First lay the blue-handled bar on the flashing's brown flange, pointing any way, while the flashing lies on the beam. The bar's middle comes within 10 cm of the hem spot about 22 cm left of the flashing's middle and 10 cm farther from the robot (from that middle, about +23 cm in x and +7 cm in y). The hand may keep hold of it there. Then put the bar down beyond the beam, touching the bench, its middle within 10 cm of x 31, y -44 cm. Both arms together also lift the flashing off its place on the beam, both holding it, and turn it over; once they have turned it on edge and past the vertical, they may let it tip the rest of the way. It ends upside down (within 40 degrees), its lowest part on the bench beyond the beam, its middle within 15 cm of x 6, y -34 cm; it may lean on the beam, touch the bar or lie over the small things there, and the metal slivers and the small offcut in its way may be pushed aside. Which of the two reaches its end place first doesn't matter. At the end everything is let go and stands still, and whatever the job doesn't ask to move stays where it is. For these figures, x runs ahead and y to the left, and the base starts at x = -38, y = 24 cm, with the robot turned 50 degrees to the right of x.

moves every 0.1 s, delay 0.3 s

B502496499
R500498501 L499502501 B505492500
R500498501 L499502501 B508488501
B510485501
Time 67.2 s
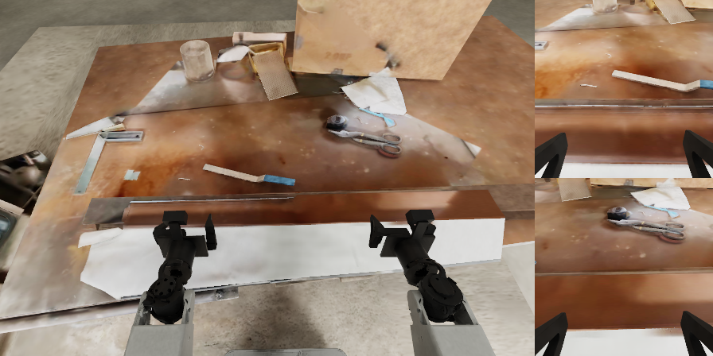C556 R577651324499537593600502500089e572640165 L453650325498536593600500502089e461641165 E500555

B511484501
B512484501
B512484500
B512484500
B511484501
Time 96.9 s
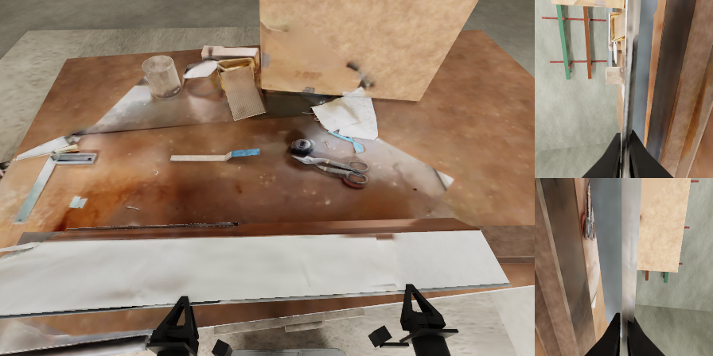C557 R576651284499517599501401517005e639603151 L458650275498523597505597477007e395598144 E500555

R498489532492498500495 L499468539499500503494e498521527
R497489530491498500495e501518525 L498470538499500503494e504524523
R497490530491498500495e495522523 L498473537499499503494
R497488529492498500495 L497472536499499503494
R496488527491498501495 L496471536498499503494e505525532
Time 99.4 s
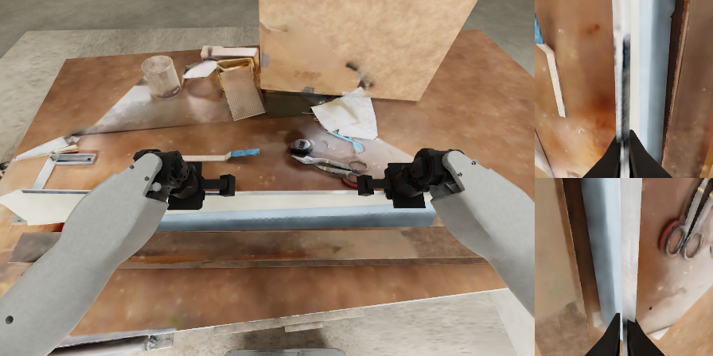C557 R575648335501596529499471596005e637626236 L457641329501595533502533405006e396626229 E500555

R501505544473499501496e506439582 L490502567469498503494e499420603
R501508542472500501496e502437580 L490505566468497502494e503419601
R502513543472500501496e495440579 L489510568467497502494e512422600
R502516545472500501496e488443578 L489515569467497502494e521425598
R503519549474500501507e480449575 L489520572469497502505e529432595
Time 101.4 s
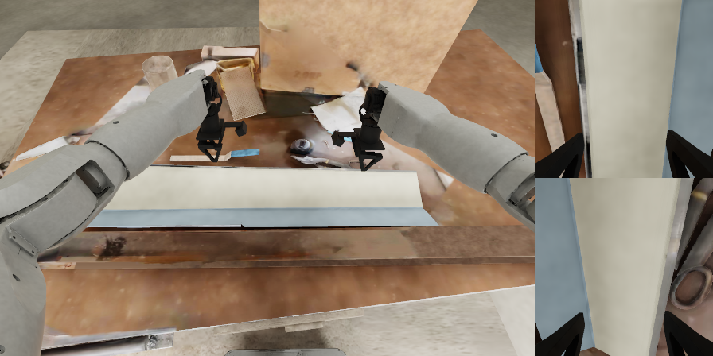C557 R572670376501598479500521598062e617598291 L458664379502598479501479402063e419593291 E500555

R504469492509498500500 L486470498511498503500
R504476493507498499500e522484491 L488472503511498502500
R502487497504498500500e513487497 L489486504508498503500
R501492500 L488497505505498503500
R501496502 L490502506503498503500
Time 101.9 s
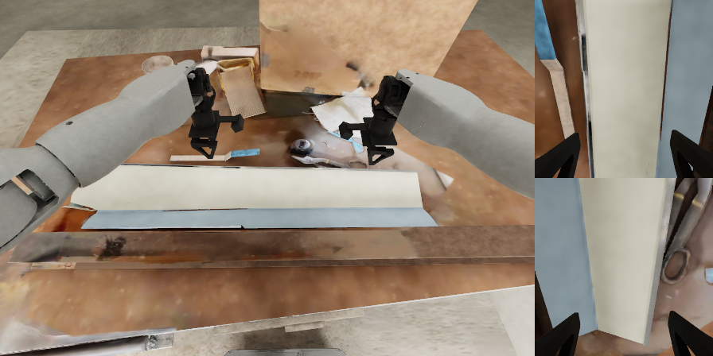C557 R572654372500600495500505600069e632591285 L458651373502600493501493400069e403587284 E500555

L491503506503499503500
L491503507503499503500
L491502507503498502500
L494501504
L495502502
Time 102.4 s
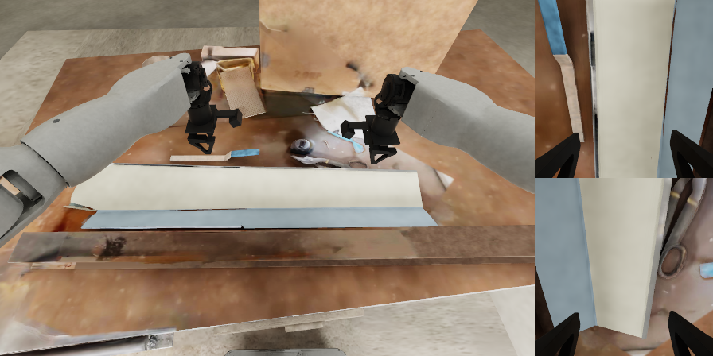C557 R573651371501600499499501600069e635588284 L457646374502600498501498400069e400585283 E500555

L496502501
L499502501
L500502501
hold
hold
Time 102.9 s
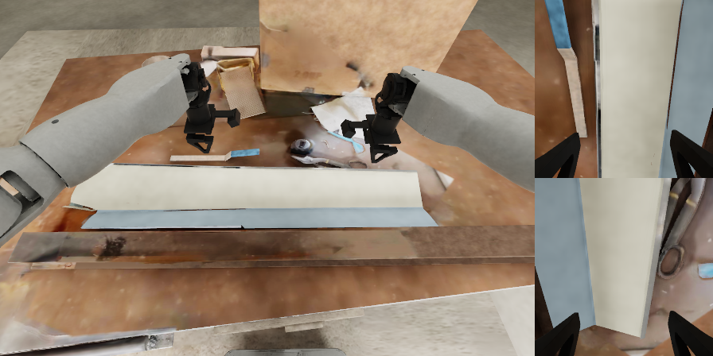C557 R573650371500600499499501600069e635588284 L455646375500600500502500400069e400585282 E500555

hold
hold
hold
hold
hold
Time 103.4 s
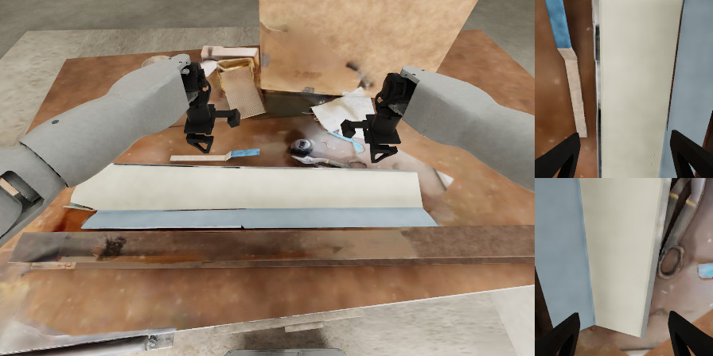C557 R573650371500600499498501600069e635588284 L455646375500600500502500400069e400585282 E500555

hold
hold
hold
hold
hold
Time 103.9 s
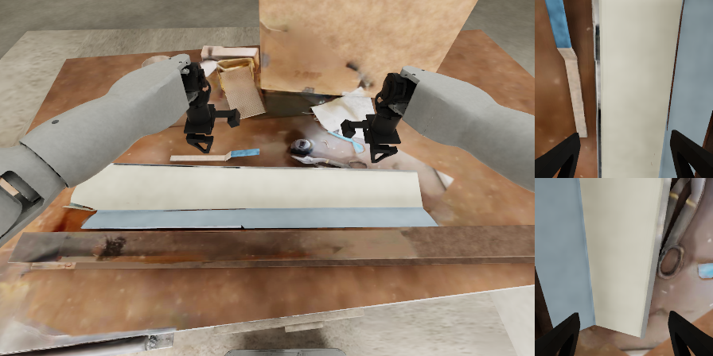C557 R573650371500600499498501600069e635588284 L455646375500600500502500400069e400585282 E500555

done
